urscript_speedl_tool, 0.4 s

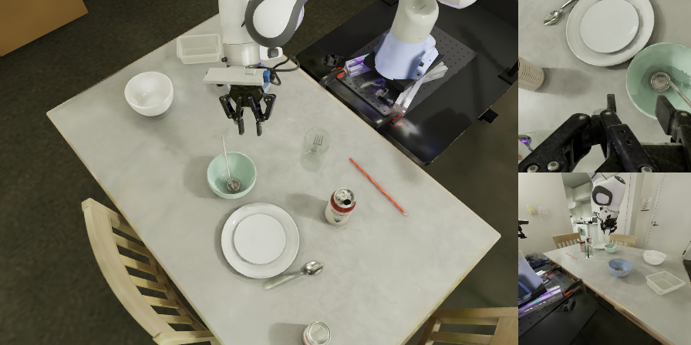R -23 787 539, 8 83 -55, -95 24 21, 42. Camera 994, 0 88 47, 100 0 0

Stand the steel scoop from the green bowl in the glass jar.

speedl(in_tool([-0.025, 0.122, -0.069, -0.04, -0.23, -0.74]), a=5)
rq_move(133)
